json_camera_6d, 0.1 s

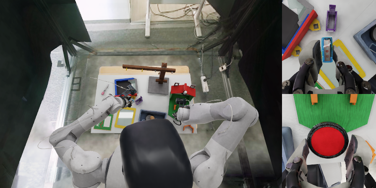R 278 162 1198, 4 14 99, 99 14 -6, 67. L -75 50 1180, 42 -5 91, 69 67 -28, 19. Camera 1239, -1 -39 -92
{"right": {"position": [0.278, 0.162, 1.198], "rotation": [0.145, -0.980, 0.136, 0.988, 0.138, -0.064], "gripper": 0.067}, "left": {"position": [-0.075, 0.050, 1.180], "rotation": [0.592, -0.744, -0.309, 0.690, 0.667, -0.282], "gripper": 0.019}}

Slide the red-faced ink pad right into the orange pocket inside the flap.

{"right": {"position": [0.283, 0.159, 1.210], "rotation": [0.143, -0.980, 0.136, 0.989, 0.136, -0.066], "gripper": 0.026}, "left": {"position": [-0.065, 0.044, 1.182], "rotation": [0.617, -0.720, -0.319, 0.658, 0.694, -0.293], "gripper": 0.001}}
